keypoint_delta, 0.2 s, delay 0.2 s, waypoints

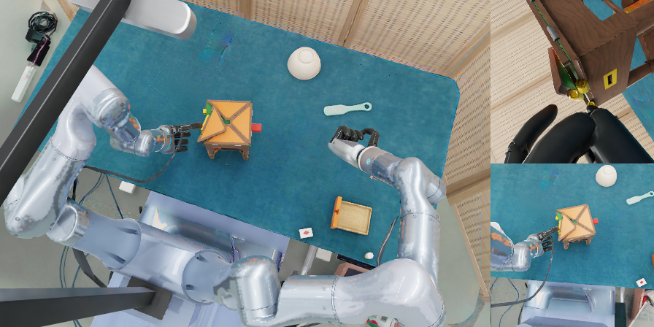R 295 874 361, 68 38 63, -50 86 2, 0, tips -15 94 103, -39 100 139, -39 76 93, -50 75 74, -64 75 60. L -132 1047 442, 77 17 62, -42 87 27, 28, tips 11 94 121, 34 114 148, 30 72 85, 43 78 70, 57 75 56. Camera 1224, 0 95 30, 100 0 0

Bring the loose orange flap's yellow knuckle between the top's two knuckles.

R500500500499500500499500500t500500500i500499500 L514507501499506501503498499r500500500
